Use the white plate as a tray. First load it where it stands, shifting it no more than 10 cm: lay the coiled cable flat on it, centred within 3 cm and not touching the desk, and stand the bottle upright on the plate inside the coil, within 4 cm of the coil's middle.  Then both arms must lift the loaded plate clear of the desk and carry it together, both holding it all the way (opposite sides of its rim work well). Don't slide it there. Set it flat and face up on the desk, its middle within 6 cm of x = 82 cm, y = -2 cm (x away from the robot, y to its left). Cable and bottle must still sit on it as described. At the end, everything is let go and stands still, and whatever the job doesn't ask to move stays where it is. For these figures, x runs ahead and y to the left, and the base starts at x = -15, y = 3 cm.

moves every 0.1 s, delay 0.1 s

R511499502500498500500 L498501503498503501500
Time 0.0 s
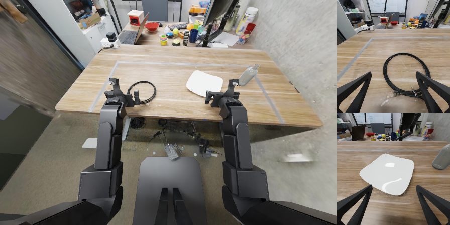C560 R561599336501536593600501498099e572611220 L443599336500534594600503499100e431611220

R522497505501496500500 L494500506497507502500
R538496507501496498500 L488500510496509503488
R545497509500496498500 L482498514495509505488
R545496510500496498500 L483497515495509504494
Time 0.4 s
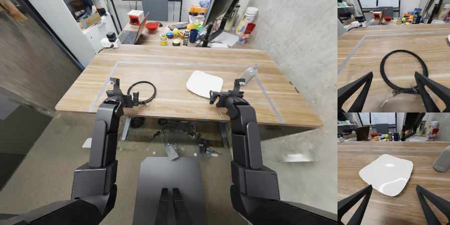C560 R567598337493536593600503506099e580609220 L444601337511540591599502487090e425609222

R545495510501496498500 L484498515495509504493
R545496510501496498500 L483500514495509504493
R545497510500496498500 L483500514495509504495
R545497510500496499500 L482501514495509505492
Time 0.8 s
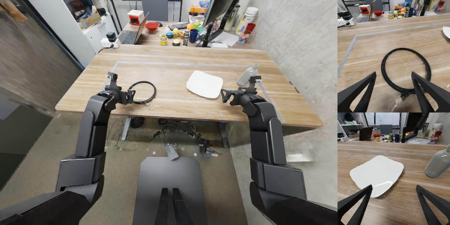C560 R581597340485534593599502516099e594603221 L441601341523548585596503472079e414605229

R546497510500496499500 L483501515495509504492
R547497510500496498500 L484501515495509504500
R547497510499498499500 L486502514495510504492
R545497510499499499500 L487503513495509504492
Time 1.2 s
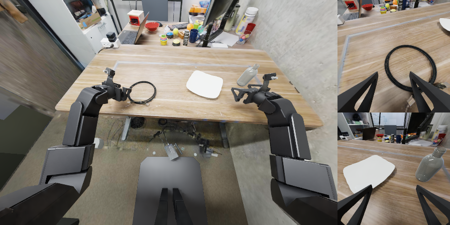C560 R595596342477534591597500525099e607595223 L437603345534555577590504457068e404599235

R538497509 L486503512495507504495
R532497507500500500500 L489502509496506502500
R519497504 L488503511495508503492
R512497503 L487505511494510504492
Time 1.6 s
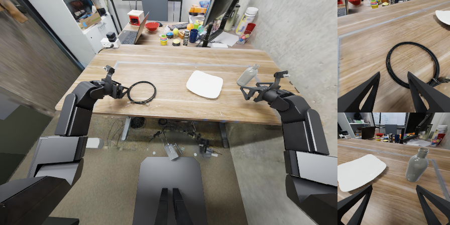C560 R606595345475535590596500527099e614590225 L435605348542560568584503446059e398593242

R505496503 L485503514495508504500
R504496503 L487502510497504502500
R504496503 L492504506497503502492
R504497502 L494505504497505502492
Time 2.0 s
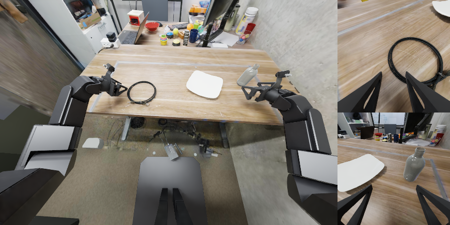C560 R607595345475535590596500527099e614589226 L432607351547566559578501437051e394587248

R503498501 L493503506497506502500
L490502507497505503500
L490503506497505503500
L493501505498503502500
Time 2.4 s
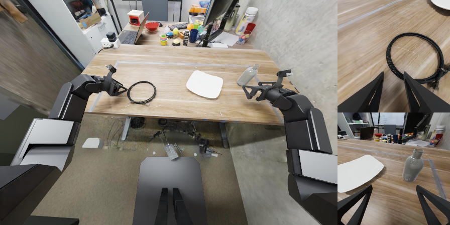C560 R608595345475535591596500526099e615589226 L432609351551569552571500430044e392585252

L493499505
L495497503
L495496503
L495495503
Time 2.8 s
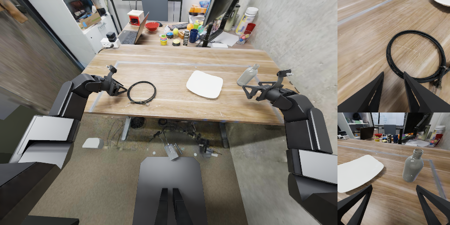C560 R608595345475535591596500526099e615589226 L431611352551570549570499429044e392583254

L495495503
L496496502
L498498501
hold
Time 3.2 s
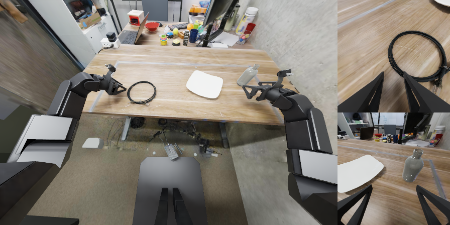C560 R608595346475535591596500526099e615589226 L430609352550570550570500429044e391583254

hold
B504497500
B507494500
B511491500
B514488500
B515487500
B515487500
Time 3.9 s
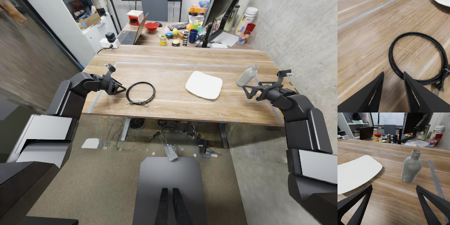C561 R615591344476535591597500526099e621585224 L437606352551570550570500429044e398579254

B515487500
B515487500
B515487500
B515487500
